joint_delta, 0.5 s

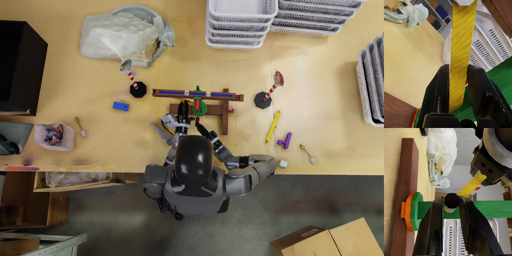R joints -45 -45 93 -23 -43 45 -28, 241 13 98, 69 72 -3, 0 5 100, 15. L joints -4 2 -25 -26 -38 -7 28, 315 78 155, 100 2 0, 1 -68 74, 18. Camera -48 9 1340, 21 2 -98, 10 -100 0

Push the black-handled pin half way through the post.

R479463497516525423473485 L498500501501500500501482
